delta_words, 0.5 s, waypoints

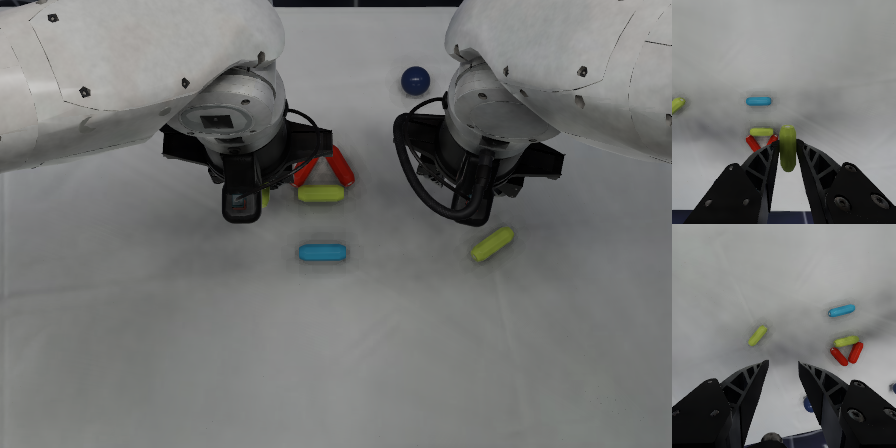R 121 719 279, 0 100 0, -97 0 25, 36. L -79 723 281, 0 100 0, -100 0 -1, 18. Camera 847, -1 95 31, 100 1 0

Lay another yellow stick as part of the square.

R right 36 down 55 near 21 cw 20 L right 17 down 56 near 6 tipaway 0 close 15
